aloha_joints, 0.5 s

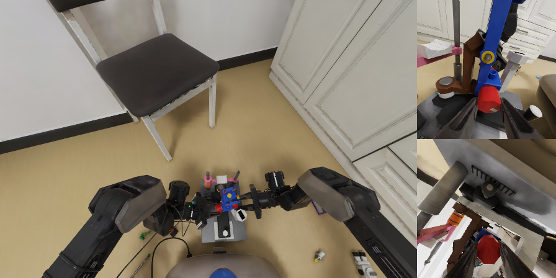R joints 13 167 -94 -28 72 76, 324 -69 157, -9 98 -20, -85 -18 -50, 30. L joints -24 161 -74 -57 -42 35, 306 9 157, 8 -87 -48, -94 -23 26, 30. Camera 230 40 823, 51 0 -86, -1 -100 0
[-0.416, 2.815, -1.284, -1.003, -0.742, 0.618, 0.31, 0.222, 2.911, -1.641, -0.497, 1.252, 1.335, 0.31]

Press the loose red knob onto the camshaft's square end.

[-0.424, 2.817, -1.292, -1.025, -0.747, 0.623, 0.15, 0.227, 2.914, -1.660, -0.463, 1.259, 1.325, 0.14]
